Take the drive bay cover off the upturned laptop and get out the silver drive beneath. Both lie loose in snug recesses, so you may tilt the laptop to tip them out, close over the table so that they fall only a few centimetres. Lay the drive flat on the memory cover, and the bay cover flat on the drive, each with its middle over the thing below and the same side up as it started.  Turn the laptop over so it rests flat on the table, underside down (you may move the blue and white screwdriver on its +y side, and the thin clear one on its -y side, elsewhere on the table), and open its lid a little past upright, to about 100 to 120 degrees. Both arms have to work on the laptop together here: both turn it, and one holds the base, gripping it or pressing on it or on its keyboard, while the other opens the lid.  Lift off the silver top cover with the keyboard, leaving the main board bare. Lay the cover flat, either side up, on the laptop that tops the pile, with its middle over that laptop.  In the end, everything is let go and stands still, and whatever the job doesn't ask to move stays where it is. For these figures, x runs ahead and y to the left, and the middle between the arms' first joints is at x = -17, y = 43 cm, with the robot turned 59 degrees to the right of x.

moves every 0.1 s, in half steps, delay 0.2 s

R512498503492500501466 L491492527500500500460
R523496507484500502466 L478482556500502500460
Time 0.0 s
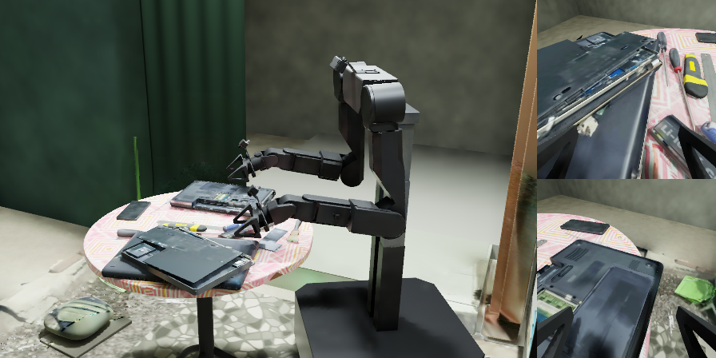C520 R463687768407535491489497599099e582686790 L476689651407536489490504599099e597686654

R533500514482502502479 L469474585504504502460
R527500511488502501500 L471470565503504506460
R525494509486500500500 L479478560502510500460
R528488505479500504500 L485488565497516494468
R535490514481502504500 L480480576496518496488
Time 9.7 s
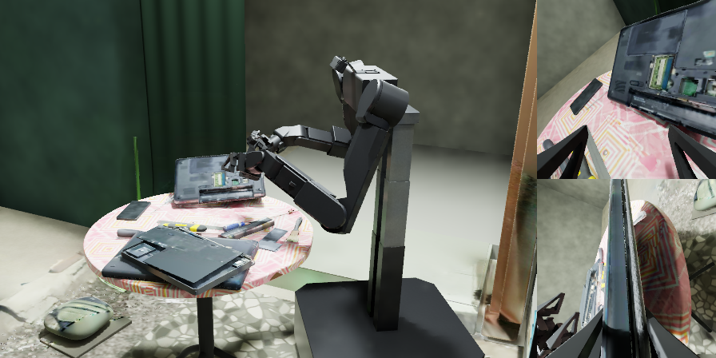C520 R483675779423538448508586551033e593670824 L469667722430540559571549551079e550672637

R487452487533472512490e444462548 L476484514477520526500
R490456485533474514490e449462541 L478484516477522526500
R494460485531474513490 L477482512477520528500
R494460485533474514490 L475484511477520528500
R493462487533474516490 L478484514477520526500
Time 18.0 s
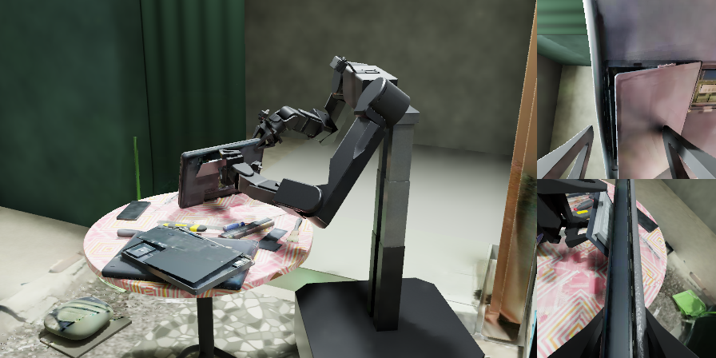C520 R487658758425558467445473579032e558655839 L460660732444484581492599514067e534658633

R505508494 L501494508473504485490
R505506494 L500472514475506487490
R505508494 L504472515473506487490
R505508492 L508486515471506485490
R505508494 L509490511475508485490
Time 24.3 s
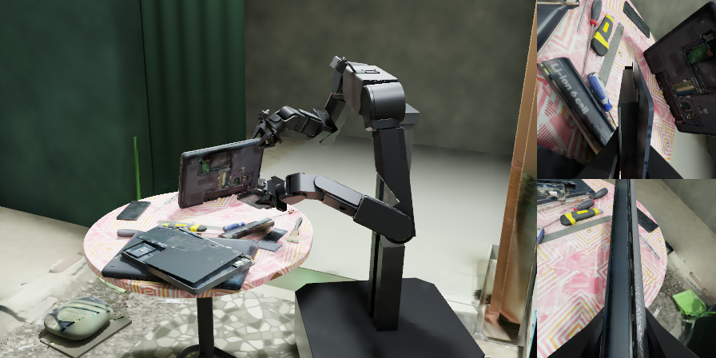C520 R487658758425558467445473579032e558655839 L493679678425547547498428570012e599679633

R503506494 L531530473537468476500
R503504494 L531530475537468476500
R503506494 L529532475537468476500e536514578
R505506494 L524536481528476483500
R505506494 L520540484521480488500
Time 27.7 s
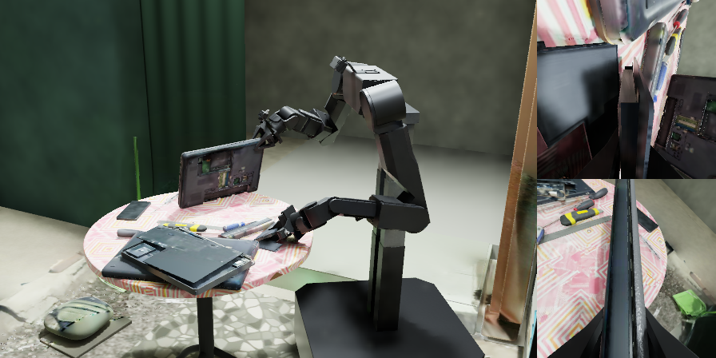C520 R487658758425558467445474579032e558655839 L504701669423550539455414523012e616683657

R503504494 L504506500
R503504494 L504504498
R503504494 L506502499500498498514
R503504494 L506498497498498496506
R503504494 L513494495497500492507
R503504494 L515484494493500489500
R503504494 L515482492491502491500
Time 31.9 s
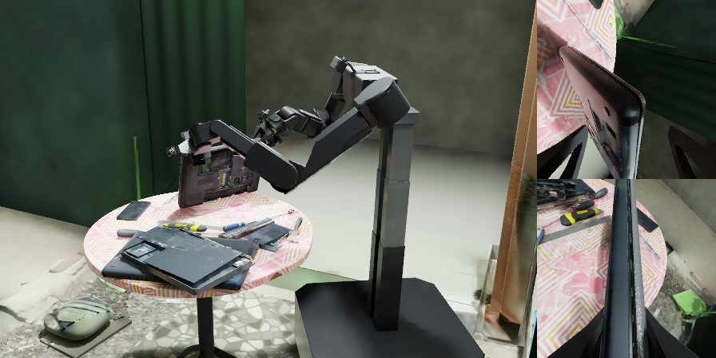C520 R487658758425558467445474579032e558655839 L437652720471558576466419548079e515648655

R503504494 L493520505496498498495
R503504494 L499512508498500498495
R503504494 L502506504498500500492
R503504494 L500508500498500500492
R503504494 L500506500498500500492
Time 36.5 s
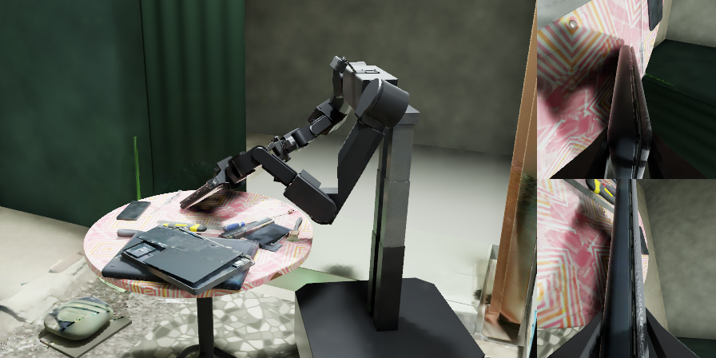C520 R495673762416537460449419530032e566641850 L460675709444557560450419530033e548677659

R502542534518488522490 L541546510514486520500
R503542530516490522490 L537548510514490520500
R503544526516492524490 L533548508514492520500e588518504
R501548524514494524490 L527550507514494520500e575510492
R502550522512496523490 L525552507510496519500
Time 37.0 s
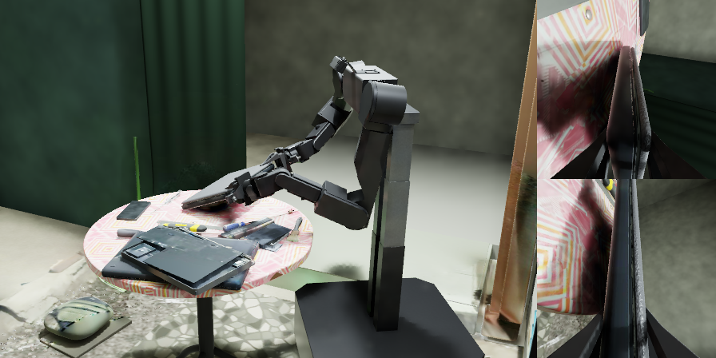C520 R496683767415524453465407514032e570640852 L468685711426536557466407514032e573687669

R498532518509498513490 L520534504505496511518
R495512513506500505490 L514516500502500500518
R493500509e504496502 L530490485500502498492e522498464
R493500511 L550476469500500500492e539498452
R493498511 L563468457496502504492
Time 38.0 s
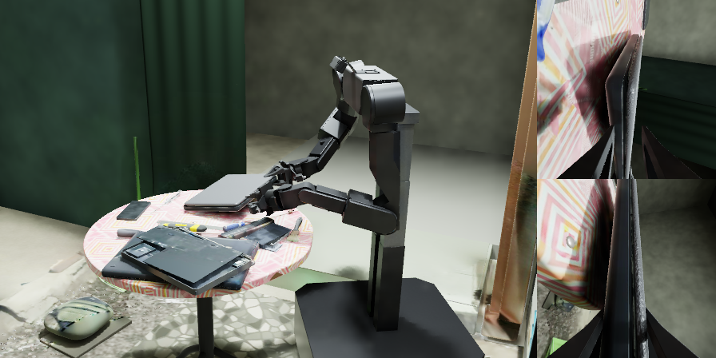C520 R499695768414510450486401505032e576649846 L485690710424531557470405511026e594688663

R495522513507502511490 L529502545498506496500e504500498
R495524513509502513490 L535510550495506491500e502500498
R493524511507502511490 L551512570497512488500
R491518513503502506490 L549516564497508488500
R491510513 L532508542499506494500
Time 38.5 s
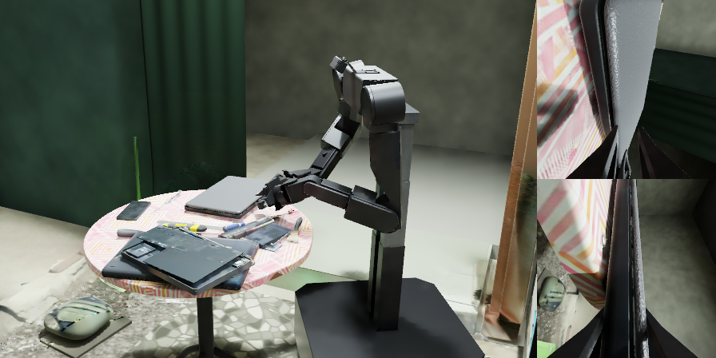C520 R501702768413502450498400501032e578656841 L494693723429539559462409515019e596688666

R491508511 L529502547501506494500
R491506511 L535510548497506490500
R491506511 L529504545499506494500e496500504
R491508511504502500535 L531504548499506494500e496500504
R491510511504502500535 L539510552497508490500
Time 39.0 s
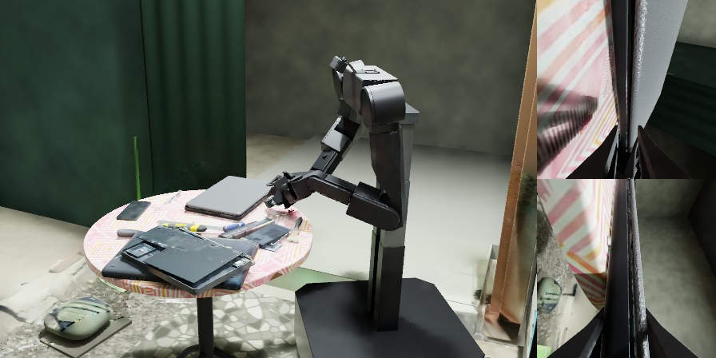C520 R501703768414500449500400501032e578658839 L502697733436547561454413519019e597688670

R494510521504504500531 L524506535496504496500
R498508536506504501511 L510498519
R512510560504492502500 L505502507e491500487
R525512581504480504500 L504502504e488500481
R519528583514486502500 L506502505
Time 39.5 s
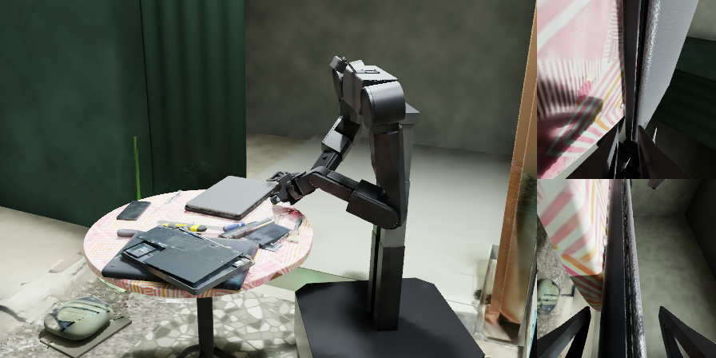C520 R501701768414495449502400505065e578658839 L507698741439551561451416521019e597688672

R522530579512486499500 L495502493
R527518569504480502500 L496500496
R519524566510486499500 L496500496
R497530566510482501500 L496502496e484500478
R486524551503470506500 L496502496e482500476
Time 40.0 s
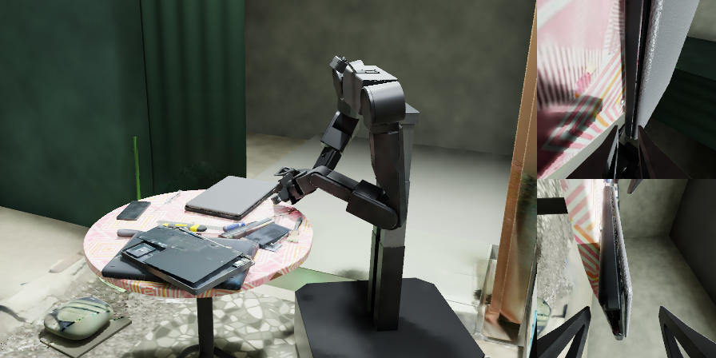C520 R508702781425490435506401509065e576652844 L508698742440551562450416521019e597688671

R477524542510484505500 L498502496
R472524535510488505460
R484522520504480504460
R469524523506488505467
R470512517506496503487 Le486500482
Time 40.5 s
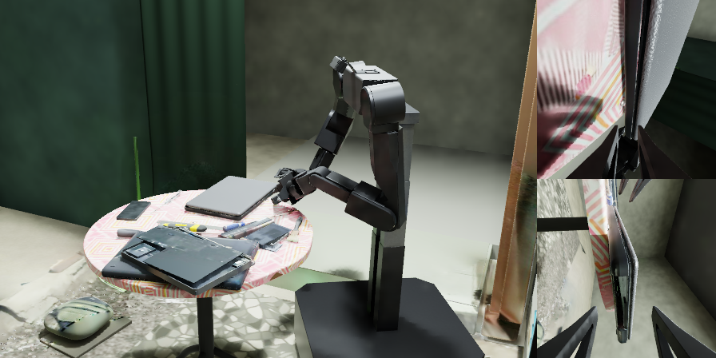C520 R508705787440485421507401513041e569652844 L508698742440551562450416521019e595688669

R481512512508500499500 Le484500480
R481508508506500499500 L498502496
R479506506
R477504506
R483506508
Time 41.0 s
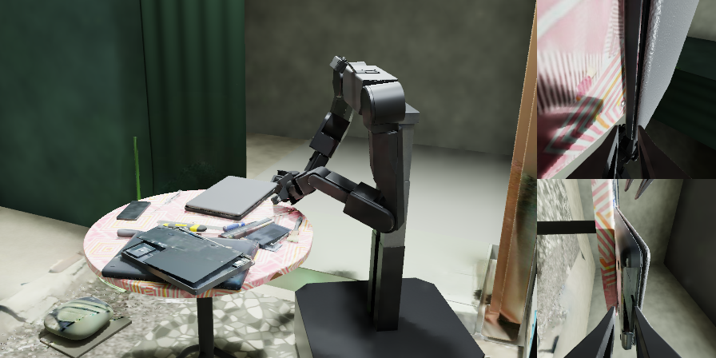C520 R504707787444484418508401513017e565655841 L508698741440551561451416522019e594688667

R487504513506502501500
R491506513506502501500
R493506513506500501500
R490506515506500501500
R490504517506502501500
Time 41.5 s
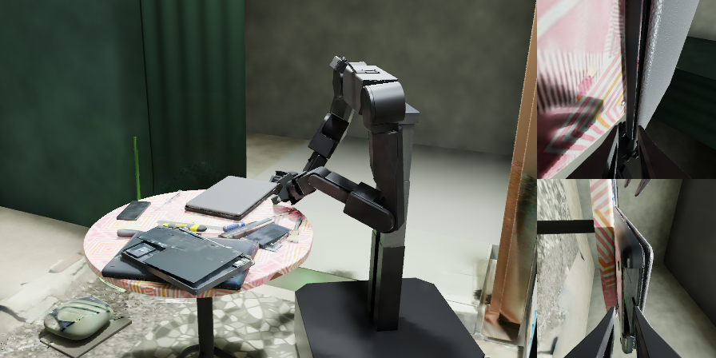C520 R502707786444484418508401514017e564656840 L508699741440551562451416522019e593688667

R488504517506502501500
R490504515506502499500
R490504515506502499500
R492502515
R492502515
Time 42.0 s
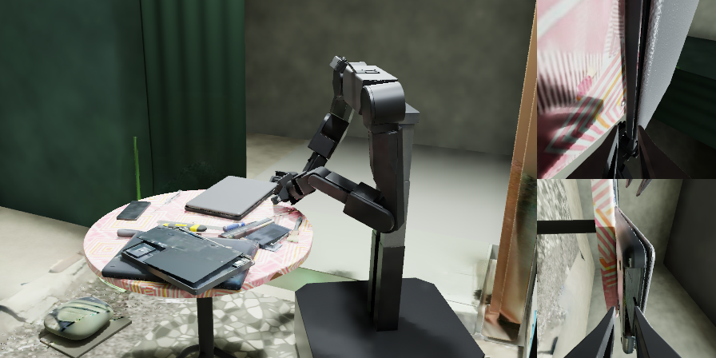C520 R502707786444484419508401513017e564656840 L508698741440551562451416522019e593688666

R492502515
R492502515
R492502515
R492502515
R493502513
R493502513
R493502513
R495500513
R499502512
R499500506
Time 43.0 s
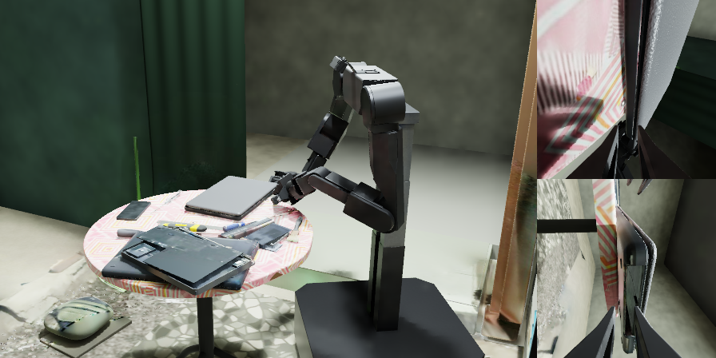C520 R501707787444485418508401512017e564656840 L508698741440551562451416522019e593688666

hold
hold
R497500494 L491510505
R496500485 L483522508
R492496479 L479532510
R493494475 L481536512
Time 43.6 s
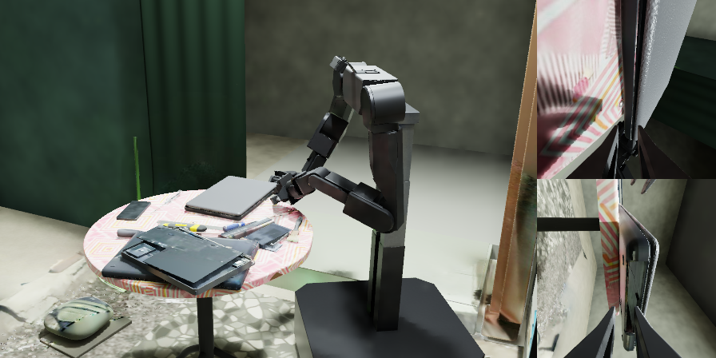C520 R501708787444487418508401510017e564655840 L507699742439550562452415522019e593688666

R493492473 L487528509
R495492467 L491518505
R496488461494498503500 L495508506e489500495
R494490459494498501500 L495510506e487500495
R494490461494498501500 L496512504
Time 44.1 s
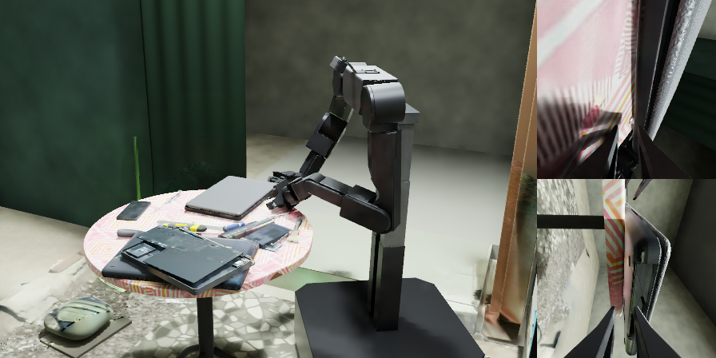C520 R499708785443489418508401507017e563655840 L504704743440551562452415522019e590688666

R496486465494496503500 L498516498
R497488468494498501500 L500514498
R499490472494498501500 L498516498
R501490474494496501500 L498518498
R498492478494498501500 L498518498
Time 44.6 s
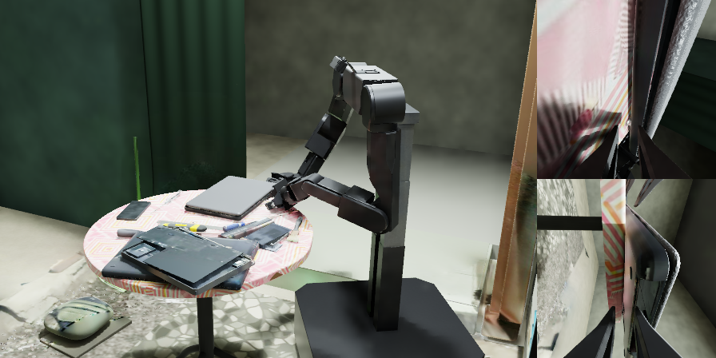C520 R498708781443489418508401508018e562656839 L503704744439549562452415521019e588688666

R500492480494498501500 L500516498e489498489
R502488480494498499483 L500518498e489498487
R502486484496500500483 L502518496
R502494484496500498494 L502516496
R502496484 L502518496
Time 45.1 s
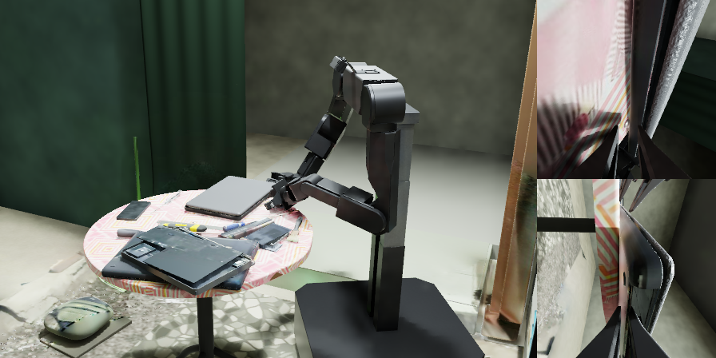C520 R497706780444487418510401509005e561656839 L502704744439549563453414521019e587688664

R502498482 L502516496
R502498482 L502516496
R502498482 L502516496
R502496484 L502516496
R502498484 L502518496
R502498482 L502518496
R502498482 L500516498
R502498484 L498516498
R502498482 L496516500
R502498482 L494516499
R502498482 L494516501
R502498482 L494516503
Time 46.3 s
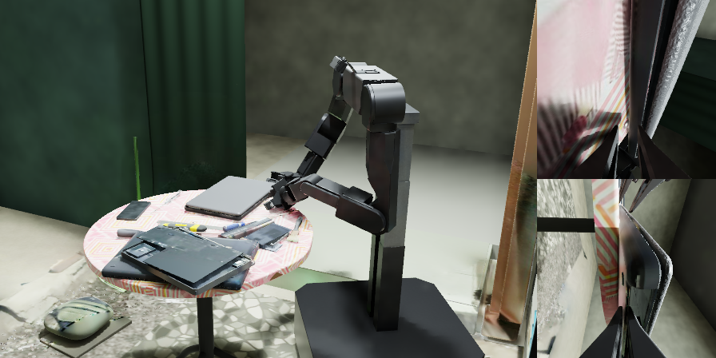C520 R497706780444488418509401508004e561655840 L502704744439549563453414521018e586688664

R502496484 L494516503
R502498482 L492516501e484498496
R502498482 L492518501496498496500e482498496
R502498482 L494516503
R502498482 L496514504
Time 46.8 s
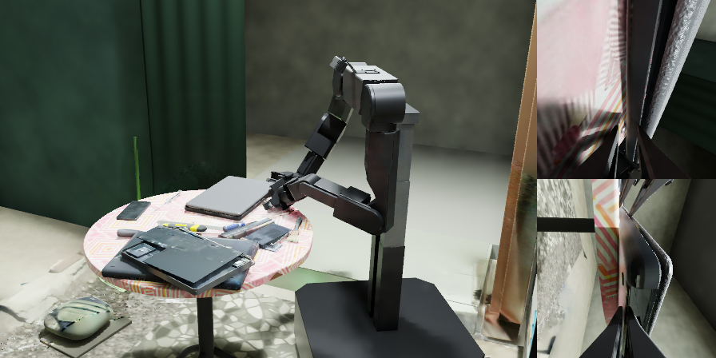C520 R497706780444488418509401508004e561655840 L500704745439549562452415521018e584688664

R502496482 L494514503
R502498484 L500500500500500500500
R502496482 L500500500
R502498482
R502498482
R502498482 L498504504
R502498482 L493506505498498496500
R502498484 L496502504498500496513
R502498482 L496498502498500498513
R504498482 L498496500498498498524
R504498482 L500492500498498498520
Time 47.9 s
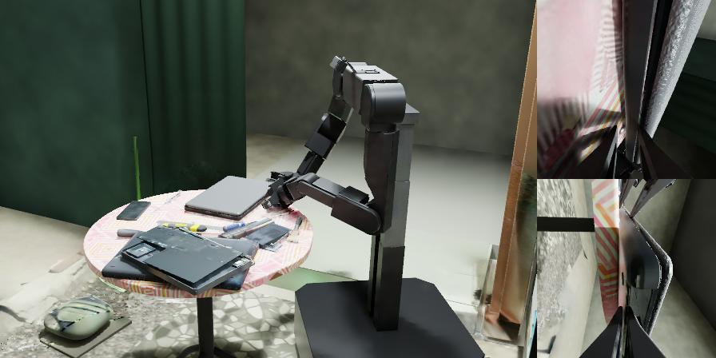C520 R497706780444488418509401508004e561655840 L500704745440550562452415522022e583688664

R506498483 L498492500500498498526
R508498481494496499497 L498494500500498498519e490498497
R508498481494496499497 L498494502500498498525e488498497
R510498481 L500492504498500500518
R512498479 L502494504500500502489
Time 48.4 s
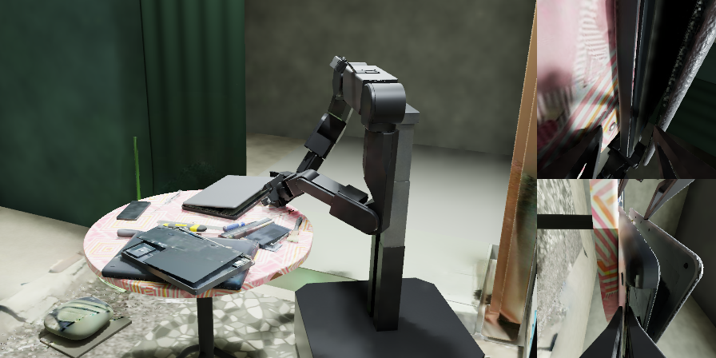C520 R496706780443488419508401509004e561655839 L499701745439550562452415520053e581688664

R515498477 L502498504504500504483
R513498477 L500498504507500511464
R515498477 L502508500505500513477
R512498479 L485516506501500510475
R515498477 L468516519503500508488
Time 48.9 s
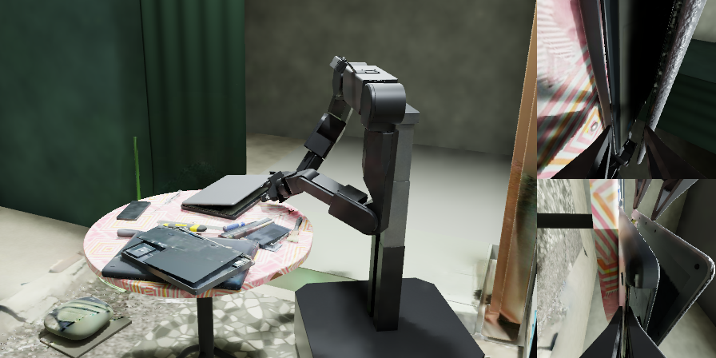C520 R495706780442488419508401509004e561655839 L497696746435542564459410517025e580687663

R515498477 L461512522501500506500
R515498477 L462504520500500504505
R515498477 L474462521492504515505
R515498477 L480430516479508524505
R515498477 L480406516477510528505
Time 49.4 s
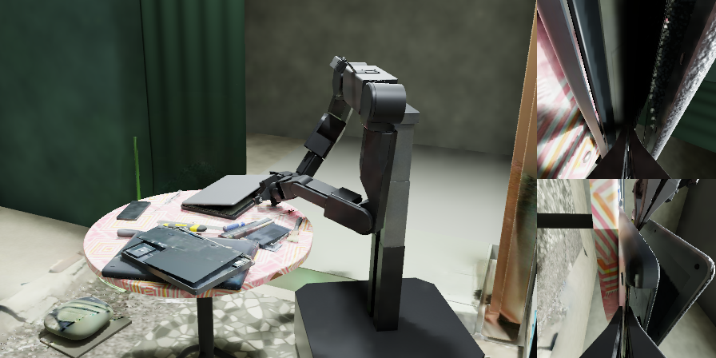C520 R495706780442488419508401509004e561655839 L490699748433537564466408518001e575687663

R515498477 L470380521482512536505
R515498477 L455364525486512541505
R512498479 L447362528485512543505
R512498481 L440374530484510540505
R512498483 L443392528480510536505
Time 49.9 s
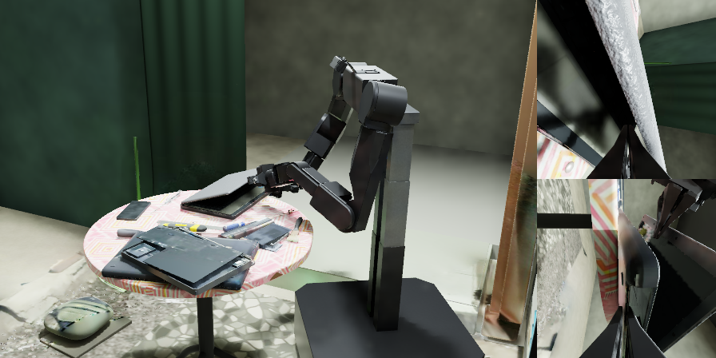C520 R495706780442488419509401509004e561656839 L485686749431541560484411543001e560682661

R512498483 L438404530480510534505
R512498481 L434410529478510534505
R512498483 L429420526476508532505
R514498483 L423426526476506532505
R512498483 L415432523476506532505
